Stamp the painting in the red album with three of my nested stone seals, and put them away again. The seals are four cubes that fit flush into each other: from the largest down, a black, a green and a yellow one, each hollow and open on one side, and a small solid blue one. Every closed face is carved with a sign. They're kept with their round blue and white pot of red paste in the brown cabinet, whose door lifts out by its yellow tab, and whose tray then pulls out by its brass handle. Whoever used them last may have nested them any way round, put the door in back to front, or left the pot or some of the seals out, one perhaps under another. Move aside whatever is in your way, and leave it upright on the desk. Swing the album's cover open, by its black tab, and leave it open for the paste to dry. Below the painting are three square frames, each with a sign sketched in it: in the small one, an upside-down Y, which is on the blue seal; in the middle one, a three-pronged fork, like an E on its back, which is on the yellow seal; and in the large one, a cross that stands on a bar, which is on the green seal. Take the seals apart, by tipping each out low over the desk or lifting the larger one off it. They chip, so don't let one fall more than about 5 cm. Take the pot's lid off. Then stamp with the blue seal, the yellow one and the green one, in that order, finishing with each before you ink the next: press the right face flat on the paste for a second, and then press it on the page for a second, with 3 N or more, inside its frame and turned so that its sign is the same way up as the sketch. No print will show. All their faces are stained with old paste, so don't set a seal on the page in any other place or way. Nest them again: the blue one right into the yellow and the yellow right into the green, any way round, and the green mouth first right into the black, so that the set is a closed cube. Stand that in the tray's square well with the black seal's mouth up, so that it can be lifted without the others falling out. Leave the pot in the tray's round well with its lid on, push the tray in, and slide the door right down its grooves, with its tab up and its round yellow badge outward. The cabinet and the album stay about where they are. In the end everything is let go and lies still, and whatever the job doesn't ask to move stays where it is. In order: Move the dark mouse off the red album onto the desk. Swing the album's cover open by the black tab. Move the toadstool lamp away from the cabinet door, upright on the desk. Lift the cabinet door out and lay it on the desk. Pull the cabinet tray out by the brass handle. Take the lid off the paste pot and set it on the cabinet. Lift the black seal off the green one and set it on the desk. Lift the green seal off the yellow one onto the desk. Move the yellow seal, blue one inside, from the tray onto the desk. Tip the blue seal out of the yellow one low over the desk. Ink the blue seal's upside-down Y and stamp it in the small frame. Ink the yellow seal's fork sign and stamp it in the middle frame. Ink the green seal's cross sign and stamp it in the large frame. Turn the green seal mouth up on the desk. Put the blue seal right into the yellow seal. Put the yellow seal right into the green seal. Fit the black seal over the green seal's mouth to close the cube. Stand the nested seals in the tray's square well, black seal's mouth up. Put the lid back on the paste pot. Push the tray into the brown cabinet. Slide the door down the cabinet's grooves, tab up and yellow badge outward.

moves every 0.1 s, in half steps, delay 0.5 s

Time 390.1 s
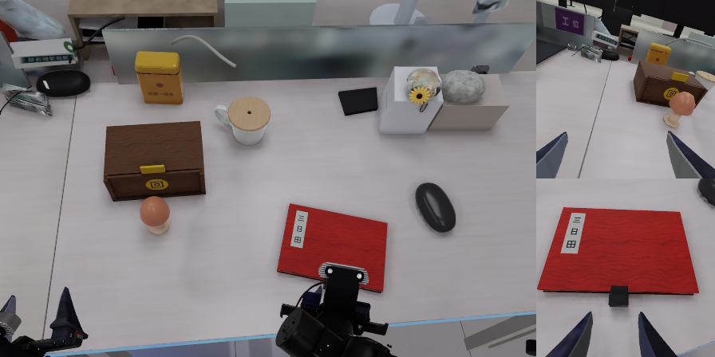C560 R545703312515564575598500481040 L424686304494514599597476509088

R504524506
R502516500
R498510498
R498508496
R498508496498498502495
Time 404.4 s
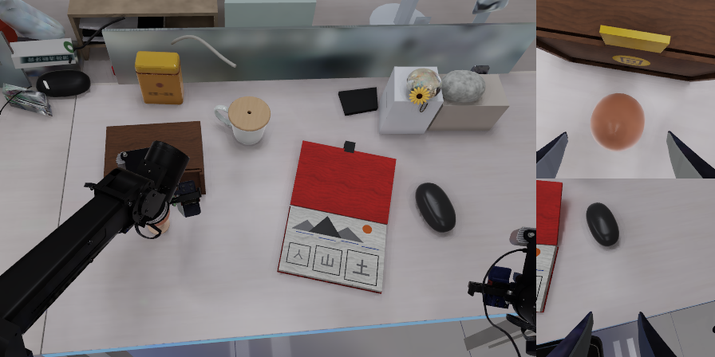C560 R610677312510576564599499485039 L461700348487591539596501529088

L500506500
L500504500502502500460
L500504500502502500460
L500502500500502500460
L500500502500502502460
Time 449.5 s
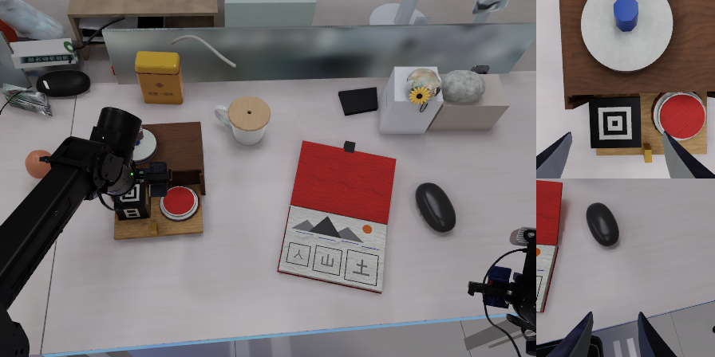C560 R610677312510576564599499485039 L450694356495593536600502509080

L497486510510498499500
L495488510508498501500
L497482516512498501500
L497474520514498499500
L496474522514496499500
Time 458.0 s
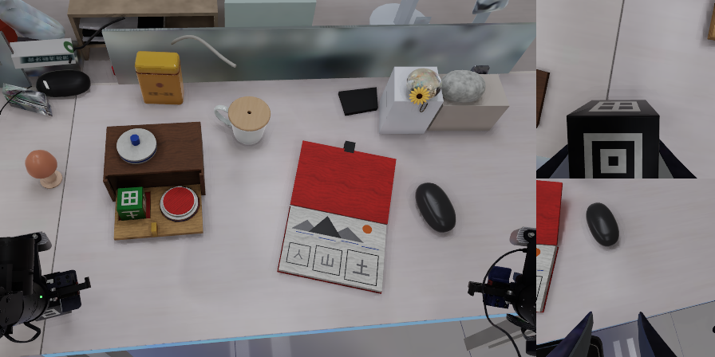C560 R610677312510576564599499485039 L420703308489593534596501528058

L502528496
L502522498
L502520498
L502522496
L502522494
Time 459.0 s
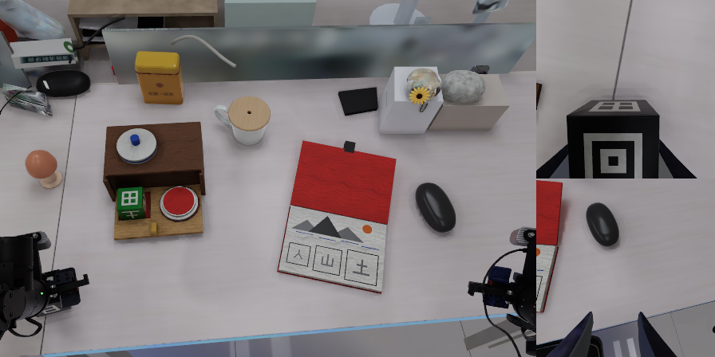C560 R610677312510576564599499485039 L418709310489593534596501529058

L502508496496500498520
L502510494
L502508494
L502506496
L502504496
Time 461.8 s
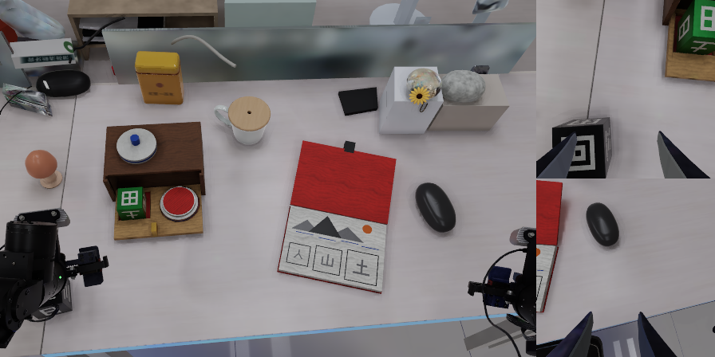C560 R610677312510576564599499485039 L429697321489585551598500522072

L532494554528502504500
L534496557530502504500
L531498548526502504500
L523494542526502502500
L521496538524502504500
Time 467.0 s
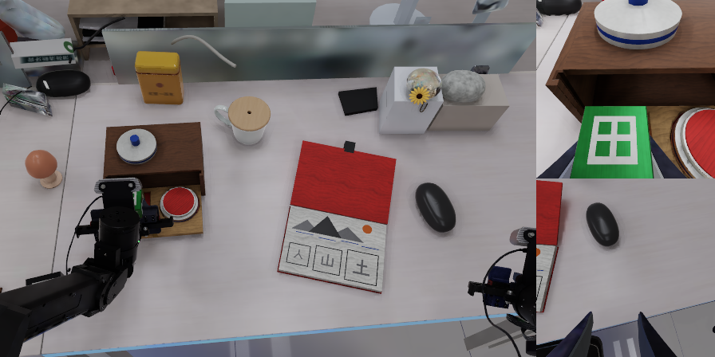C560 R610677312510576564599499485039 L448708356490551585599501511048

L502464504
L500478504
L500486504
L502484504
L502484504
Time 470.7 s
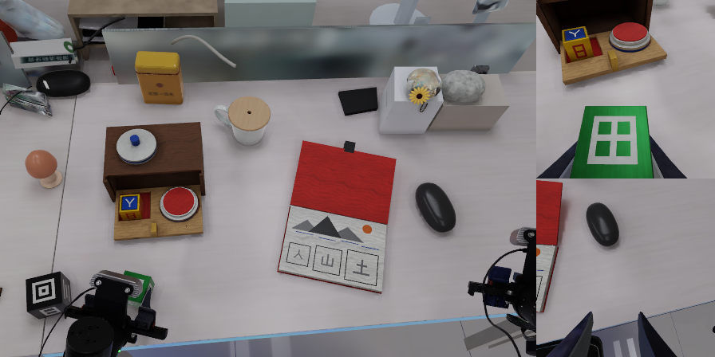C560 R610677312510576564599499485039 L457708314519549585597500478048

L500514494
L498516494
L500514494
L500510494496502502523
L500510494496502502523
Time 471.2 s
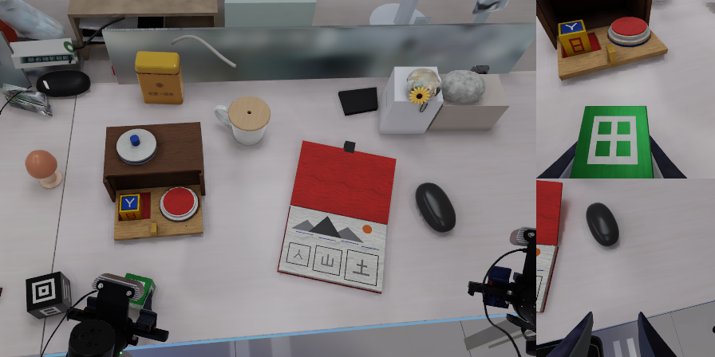C560 R610677312510576564599499485039 L457711314520548585597500477048

L498510494496502502520
L499516492494502502500
L499514492
L498512494
L498508496
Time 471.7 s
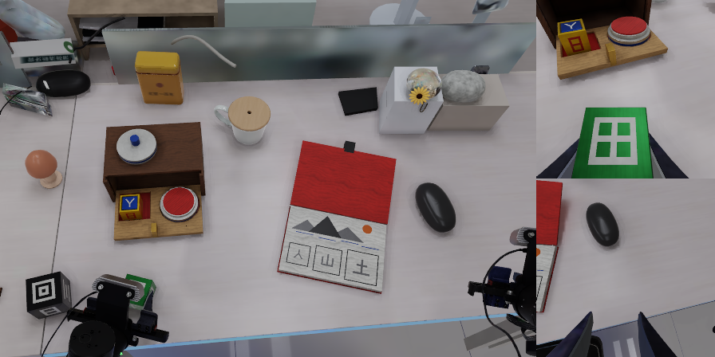C560 R610677312510576564599499485039 L457711314520548586597500477058

L500504496
L500502498
hold
hold
L495504490
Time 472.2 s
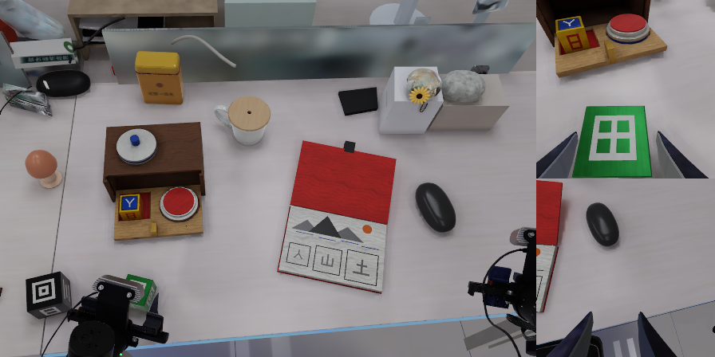C560 R610677312510576564599499485039 L457712313520549585597500477070

L488508477
L492480471
L498450472
L486454465498496502500
L471474458494492504500
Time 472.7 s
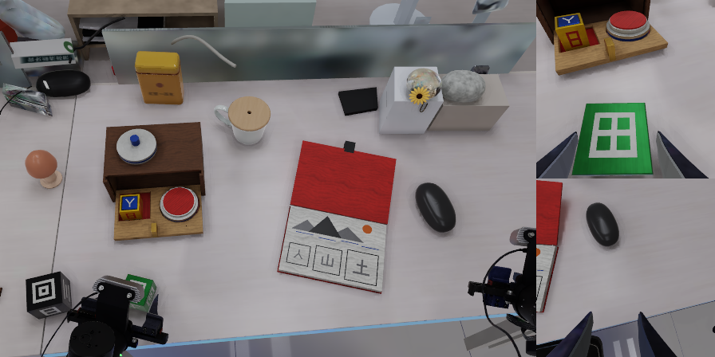C560 R610677312510576564599499485039 L457713312520550584597500477070

L467474490492484503491
L470456526494476502491
L474458558500474500494
L477476571500476500500
L486486561502482498500
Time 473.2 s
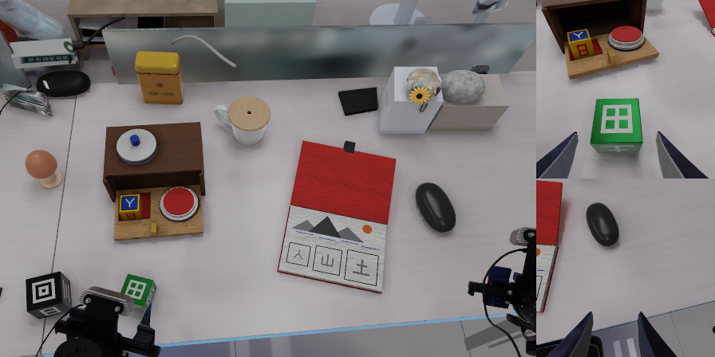C560 R610677312510576564599499485039 L454704305520547586597500477070

L493482568506484496500
L495488576506484496500
L495490566506486496500
L497488568506488496500
L499490576504488498500
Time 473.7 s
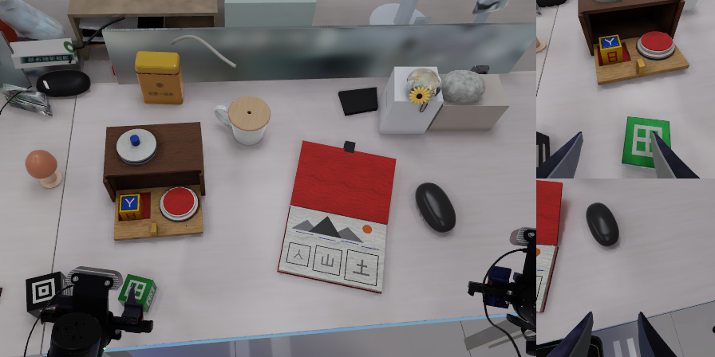C560 R610677312510576564599499485039 L449699315505552585600502493061

L499490568504488498500
L502496560506490498500
L500502552504490498500
L501502548504492498500
L499498540504492498500
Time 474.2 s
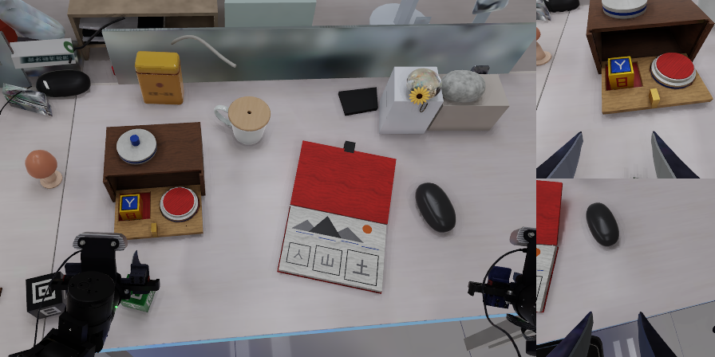C560 R610677312510576564599499485039 L448700329498552586600502501061

L500498534504494498500
L498496522504494498500
L499496518504494498500
L499496518504496498500
L499500520
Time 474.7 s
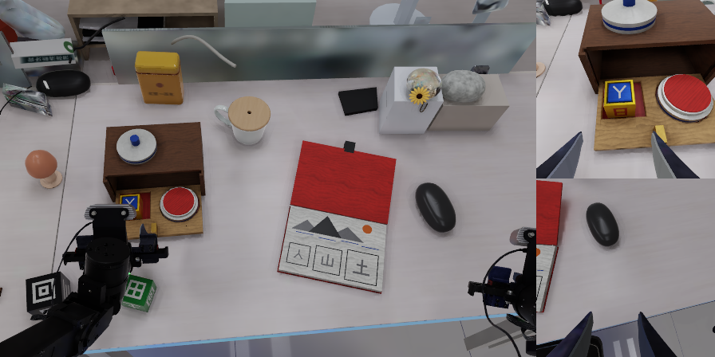C560 R610677312510576564599499485040 L449702342493552585600502507061

L501500520504496498500
L503500520
L501496516
L499494510
L498492506
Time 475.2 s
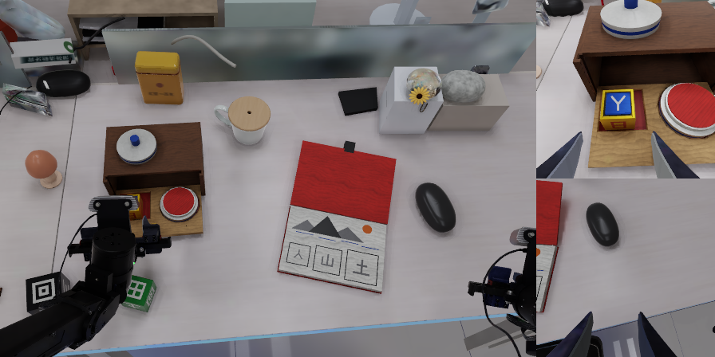C560 R610677312510576564599499485039 L449703345492551585600502509061

L498492506
L500492506
L500492506
L498494504
hold
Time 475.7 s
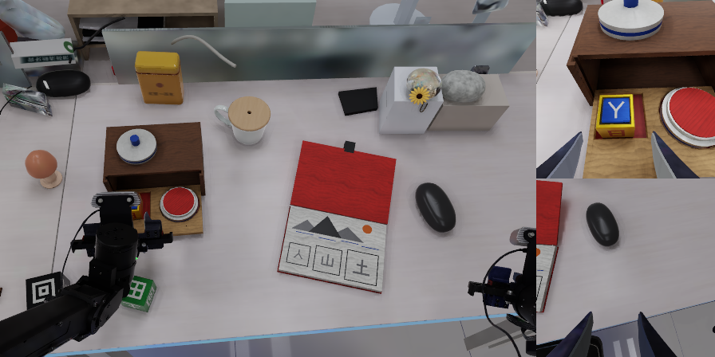C560 R610677312510576564599499485039 L449704348491551586600501509061

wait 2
L499504508
L499508514
L496520524500498500500
L496530530
L496532528
L498526522
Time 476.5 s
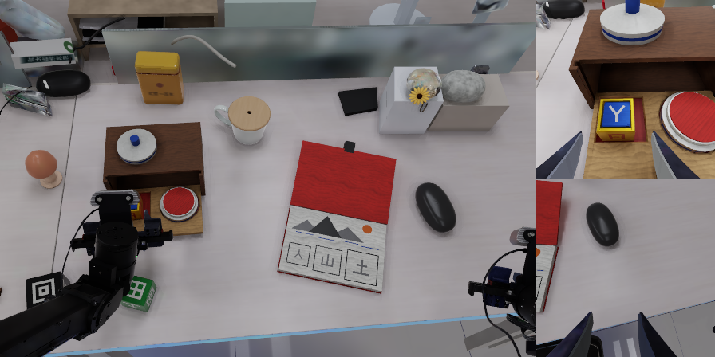C560 R610677312510576564599499485039 L449704349491550586599501511061

L501514514
L502508506
L502508500
L504508498
L504508496
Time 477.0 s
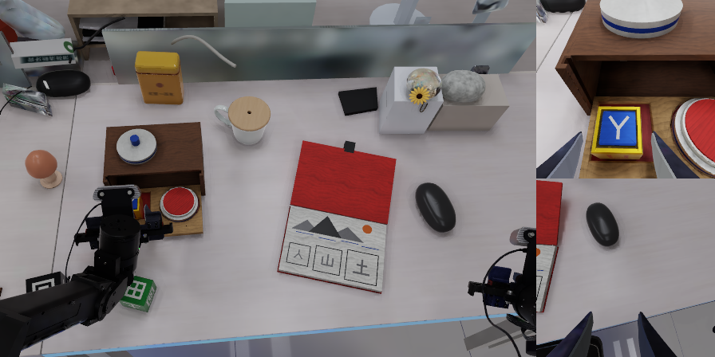C560 R610677312510576564599499485040 L447710354488550586599500513061

L502508496
L502508496496502502460
L502508496496502502460
L500508496496502502460
L500506496496500502463
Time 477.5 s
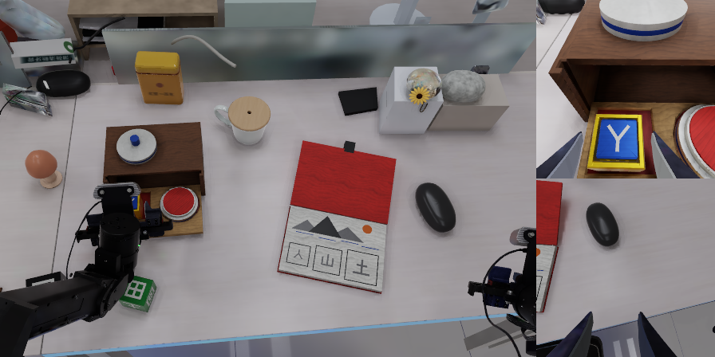C560 R610677312510576564599499485040 L447710356489549587599499513061

L500506496496500502463
L500508496496500502463
L500502494
L499498492
L498486494
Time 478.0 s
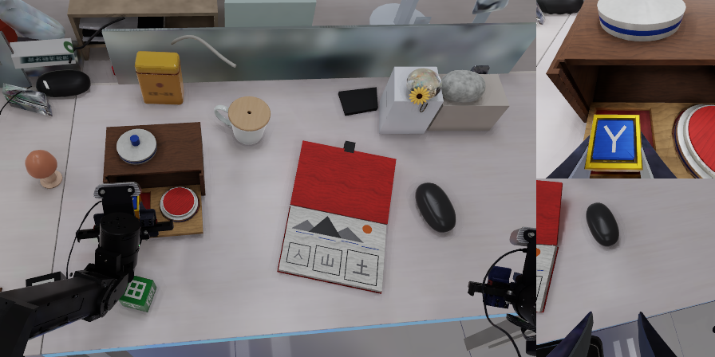C560 R610677312510576564599499485039 L448710356489549587599500513038

L500472496
L500464500
L500458504
L501464508508500497490
L503466512510500497490
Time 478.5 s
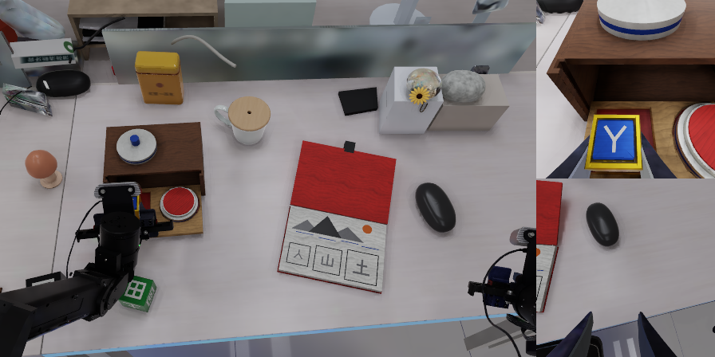C560 R610677312510576564599499485039 L448710355489551586599501512038

L503470514512500497490
L501470514512498497490
L501468516512498497490
L503470516512498497490
L501474514510498497490
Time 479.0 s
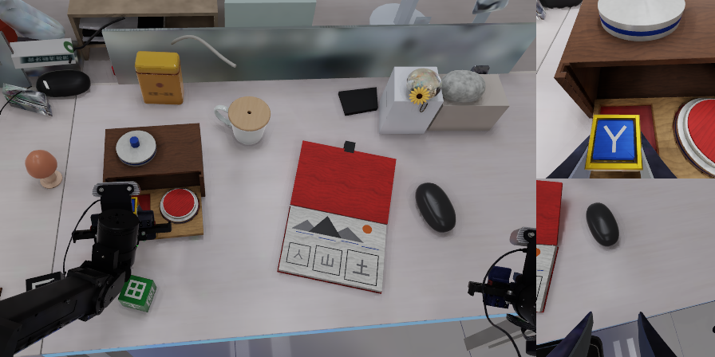C560 R610677312510576564599499485040 L447708353489555583599502511038

L499482508506498496490
L498490504
L500496502
hold
hold
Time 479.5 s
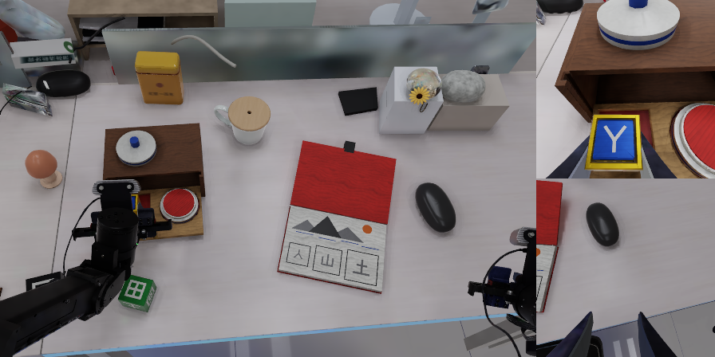C560 R610677312510576564599499485040 L448706355490552585599501511038

hold
L509488493500504500490
L519476485500508500490
L548462473500518502490
L571460463496526502490
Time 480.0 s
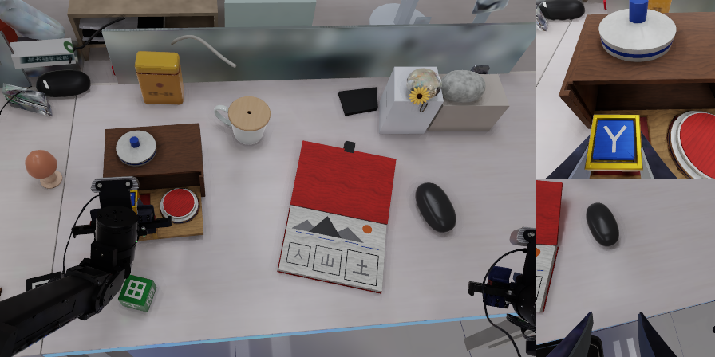C560 R610677312510576564599499485040 L448705355490551585599500512038

L581478458496532502490
L577496461496530504490
L569508465496528504490
L567510463496528504490
L569508461496528502490
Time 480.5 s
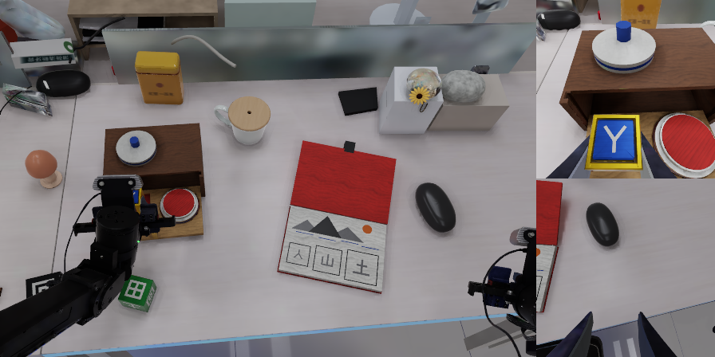C560 R610677312510576564599499485040 L455697352497549587600499504038

L569508461496528502490
L569506463496528502490
L571504461498530504490
L569504463498528504490
L567518467498528502490
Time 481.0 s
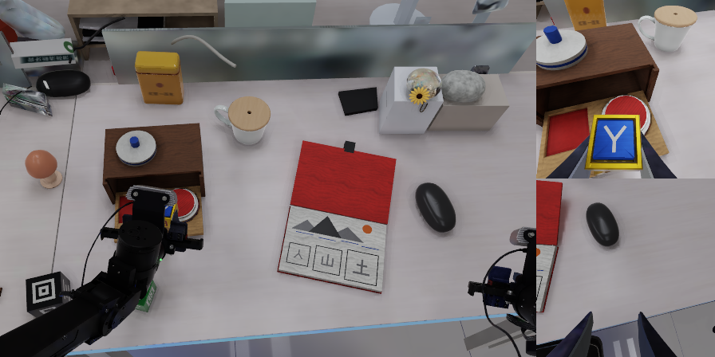C560 R610677312510576564599499485040 L471695344515550586599500483038

L564532471498526502490
L550532477498522502490
L533542480498516502490
L521546487500510502490
L519550487500508502490
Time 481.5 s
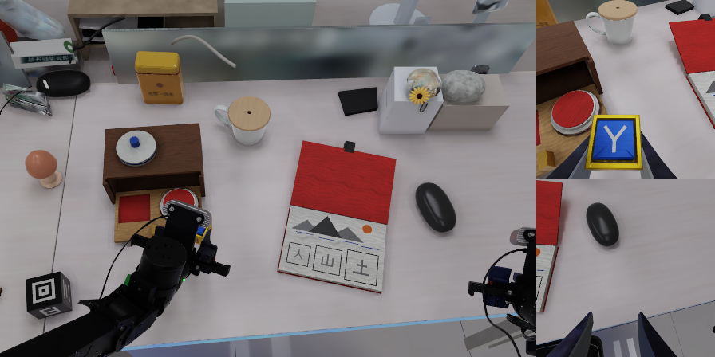C560 R610677312510576564599499485040 L487695336531551580593500464038

L517536491500508500490
L510526495500506500490
L506524494
L503528492
L503526492
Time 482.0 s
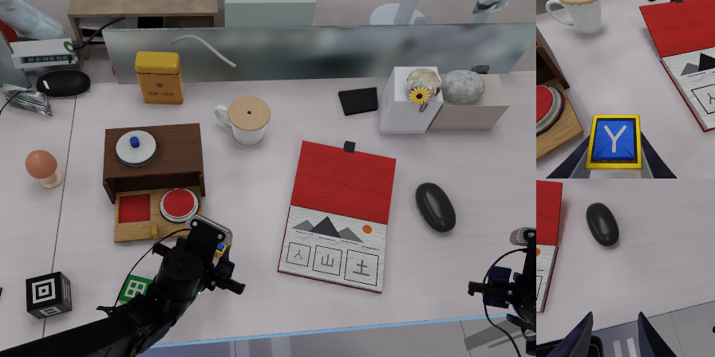C560 R610677312510576564599499485040 L494705333538552576589500455038

L503524492
L503522492
L503520492
L502516494
L504514494
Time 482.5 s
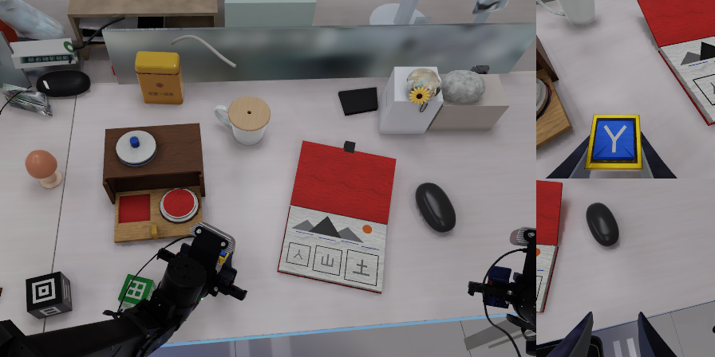C560 R610677312510576564599499485040 L494709333539552576589500454038

L502512494
L503510492
L503508492500504502523
L502508494500504502523
L502508494498504502520
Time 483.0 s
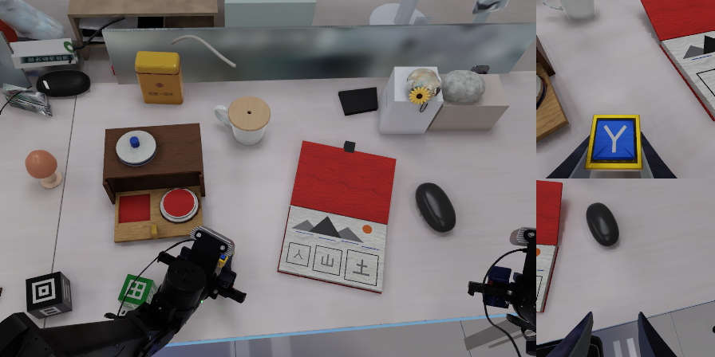C560 R610677312510576564599499485040 L494711333539551576589500454038

L501514492
L499516492
L498512494
L498506496
hold
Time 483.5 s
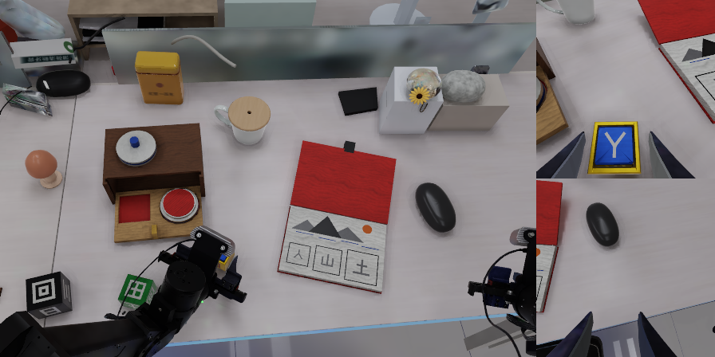C560 R610677312510576564599499485040 L495711333540549577589500454060

hold
hold
hold
L500502504502500498500
L497504508
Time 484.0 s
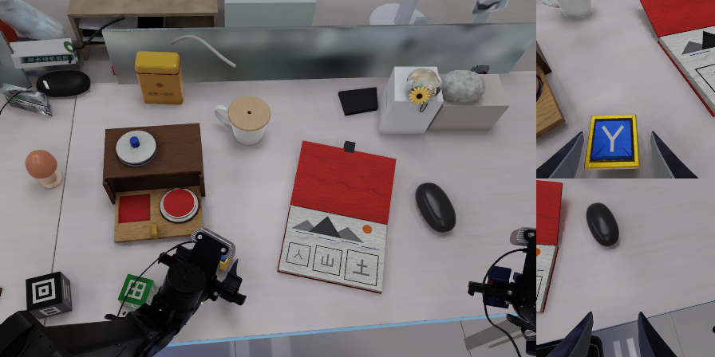C560 R610677312510576564599499485040 L495713332540552576588501453060

L497508508502498498500
L497510508504496498500
L498508506
L498504504
L500498504502498498460
L500498504502498498460
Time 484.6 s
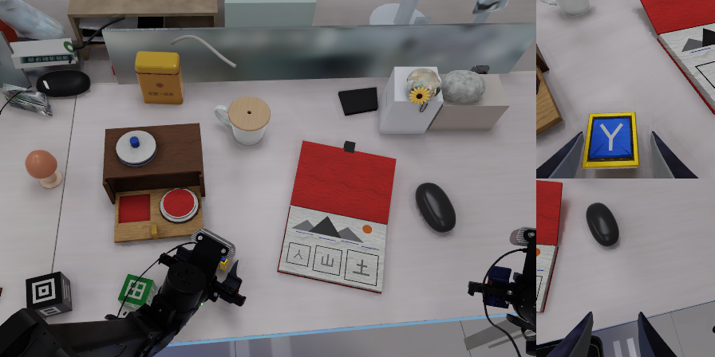C560 R610677312510576564599499485040 L494714332540552576588500453060

L500498504502498498460
L500498504502498498463
L500498504500498498463
L498498502500498500463
L498496502
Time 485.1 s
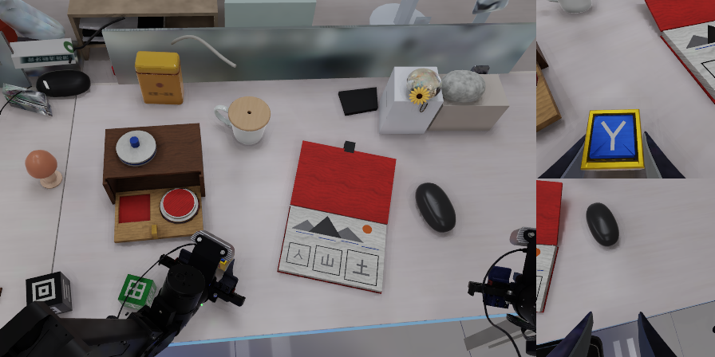C560 R610677312510576564599499485040 L494716332540551576588501453038

L496492500
L498478500
L500464500
L502458504
L506460506
L504474504
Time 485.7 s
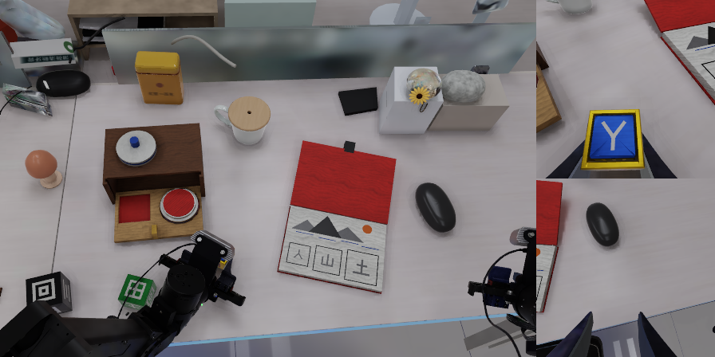C560 R610677312510576564599499485040 L494715333540551576588501453038

L504482504
L504486504
L504486504
L504484504
L506484504
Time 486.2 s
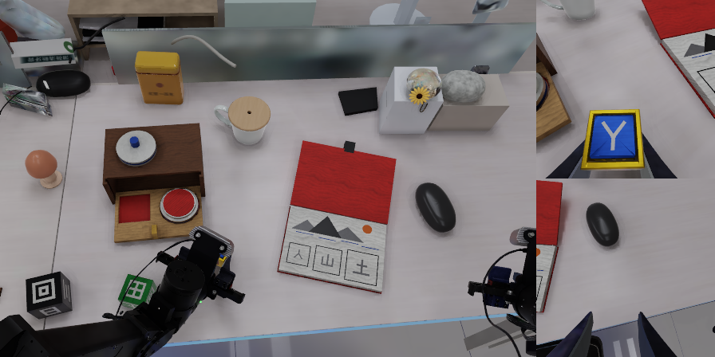C560 R610677312510576564599499485040 L494711332539552576589501454038

L504488504
L504492504
L502494502
L502496502
hold
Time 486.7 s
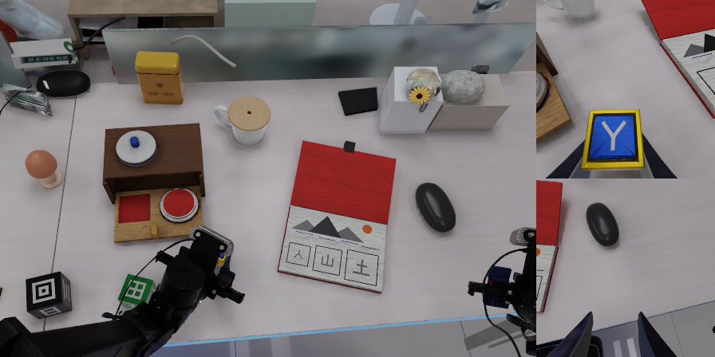C560 R610677312510576564599499485040 L494710332539552576589501454038

hold
hold
L502500498
L502500494498502500490
L502504494
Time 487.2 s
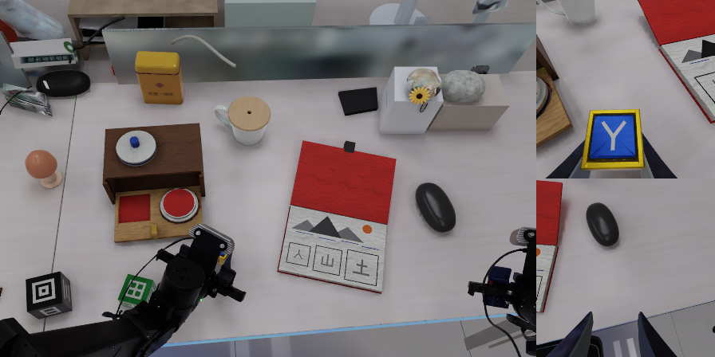C560 R610677312510576564599499485040 L494709333539551577589501454038

L502510494498504502490
L502520494
L502526494
L500528494
L500520496
L500516496
L500520496
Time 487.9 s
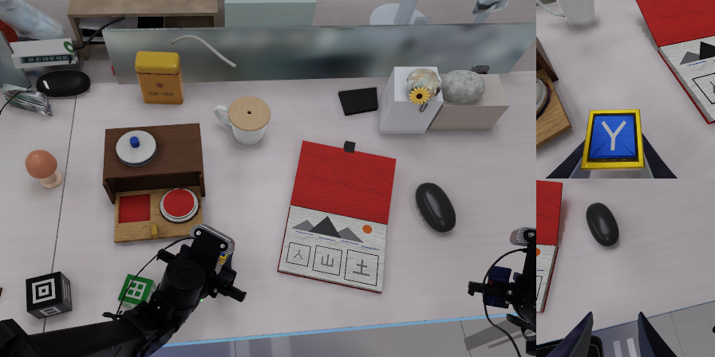C560 R610677312510576564599499485040 L495709333540550577589500453038

L498520494
L498518494
L498514496
L498514496
L498512494
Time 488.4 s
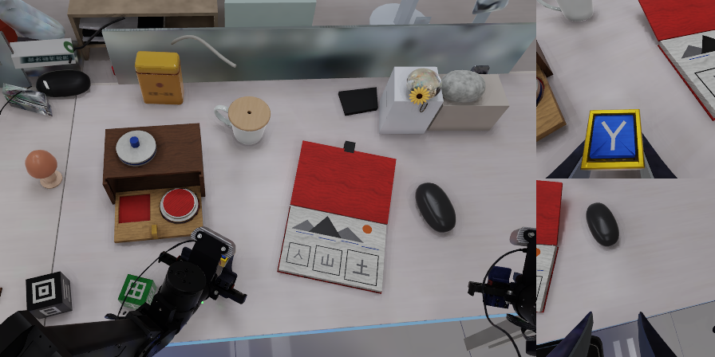C560 R610677312510576564599499485040 L495712332540550576588500453038

L498510496498502502523
L498510496498502502523
L498510496498502502520
L496514494496502504500
L496514494496502504500
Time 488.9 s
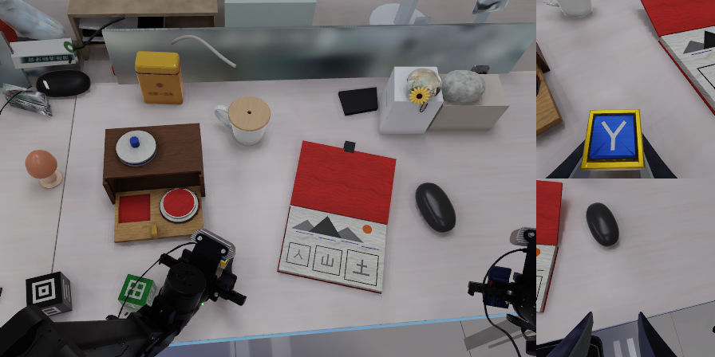C560 R610677312510576564599499485040 L495714332540550576588500453038

L496512494
L496510496
L498506498
hold
hold
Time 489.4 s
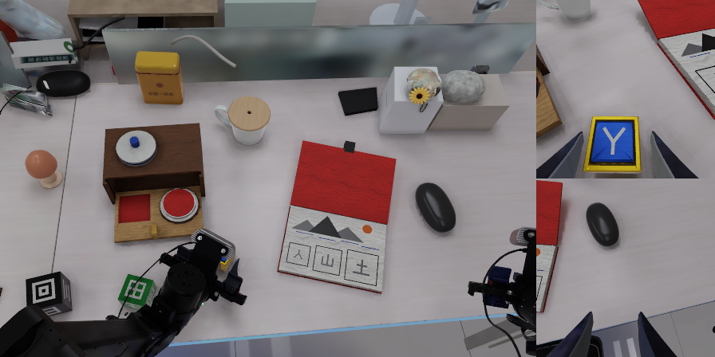C560 R610677312510576564599499485040 L495713332541550576588500453060

hold
hold
L500498502
L500498504
L500500504502502498500
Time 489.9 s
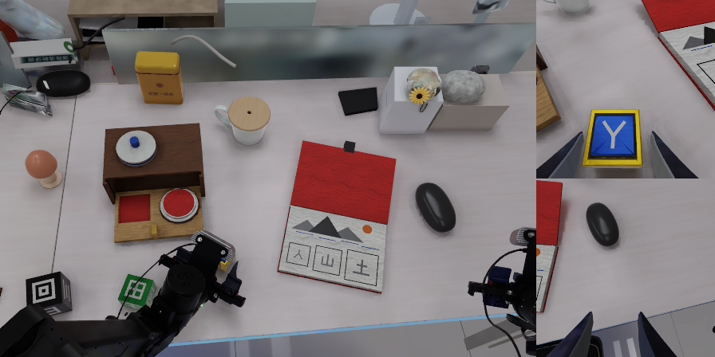C560 R610677312510576564599499485040 L495715332541551575588500452060

L502500506
L502500506
L502498506
L502496504502500498460
L502494504504500498460
L502494504504500498460
L502494504502500498464
L502494504502500500463
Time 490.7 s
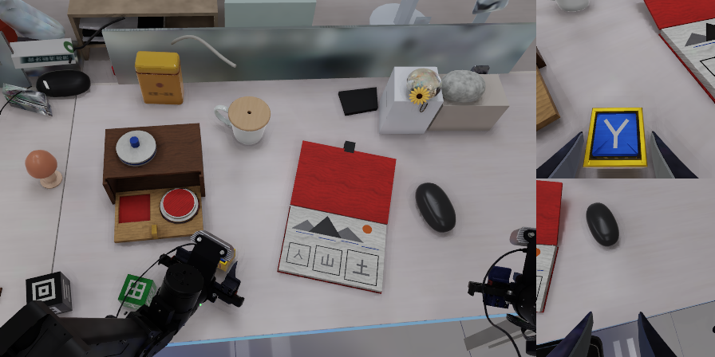C560 R610677312510576564599499485040 L494716332541551575587500452060

L502496502502500500463
L500492502
L500490500
L500476500
L500462500
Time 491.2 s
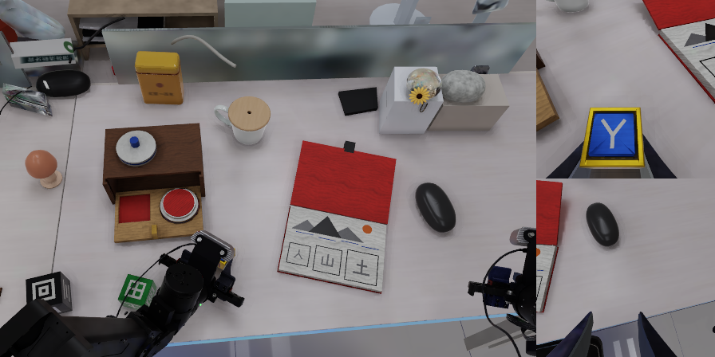C560 R610677312510576564599499485040 L494716332542551575587500451038

L502458502
L504464504
L502480502
L502490502
L502492502
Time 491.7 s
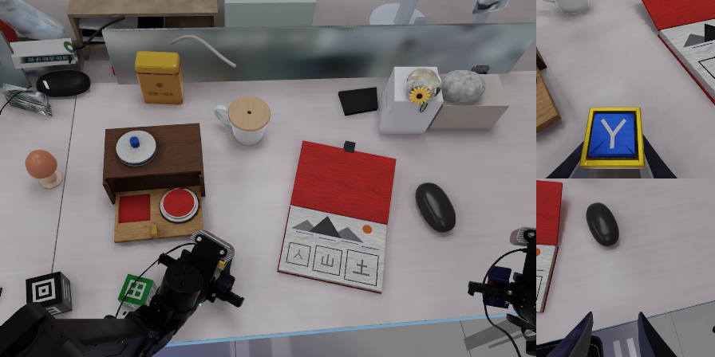C560 R610677312510576564599499485040 L494713332542551575587501451038

L502492502
L502490502
L504490502
L502492502
L502496502
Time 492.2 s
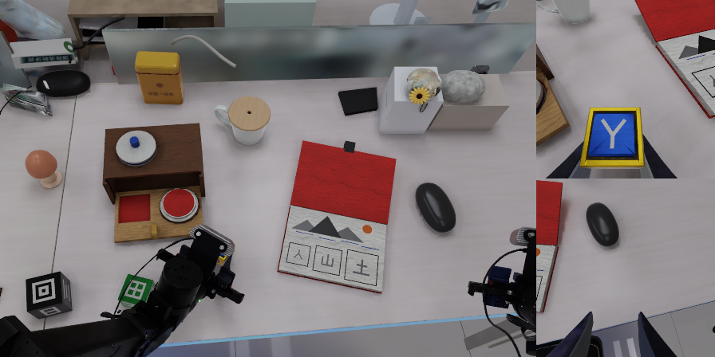C560 R610677312510576564599499485040 L494710332542551575587501451038

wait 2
L500498498
L500500496498498500490
L500506494
L498516494496496502490
L498522496
L498528496
L498526498
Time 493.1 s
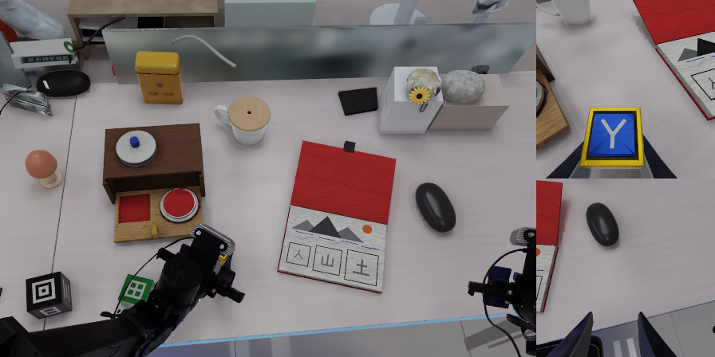C560 R610677312510576564599499485040 L495709332542551575587501451038

L498518498
L498516498
L496518498
L496518498
L496516498
